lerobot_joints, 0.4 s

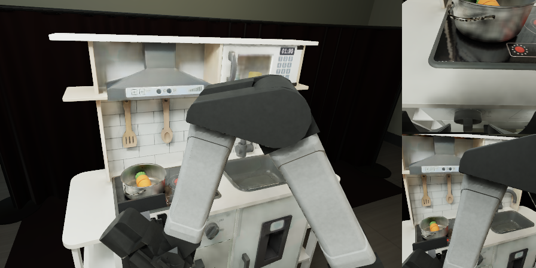R joints 59 123 45 29 47 39, 287 278 -65, 86 1 -52, 2 -100 2, 53. Camera -146 322 424, 86 -34 -39, -35 -94 4
{"j1.pos": 59.4, "j2.pos": 123.4, "j3.pos": 45.3, "j4.pos": 28.8, "j5.pos": 47.0, "j6.pos": 39.2, "grip.pos": 72}

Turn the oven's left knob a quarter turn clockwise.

{"j1.pos": 59.3, "j2.pos": 123.5, "j3.pos": 45.3, "j4.pos": 28.9, "j5.pos": 46.9, "j6.pos": 39.2, "grip.pos": 56}
